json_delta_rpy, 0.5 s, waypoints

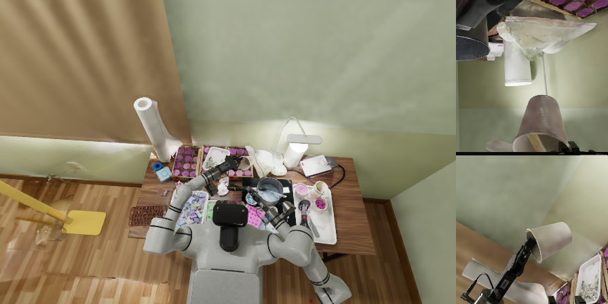R 292 -89 258, 78 63 -8, 26 -43 -86, 28. L 431 -31 322, 64 -76 -9, 77 63 8, 4. Camera -171 5 1347, 53 2 -85, 6 -100 1

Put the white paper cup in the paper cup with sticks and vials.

{"right": {"position": {"x": -3.5, "y": 19.0, "z": 12.9}, "rotation": {"roll": 19.3, "pitch": 20.0, "yaw": 3.5}}, "left": {"position": {"x": -28.8, "y": 26.8, "z": -3.7}, "rotation": {"roll": 14.5, "pitch": -31.2, "yaw": 10.8}, "grip": 0.00}}
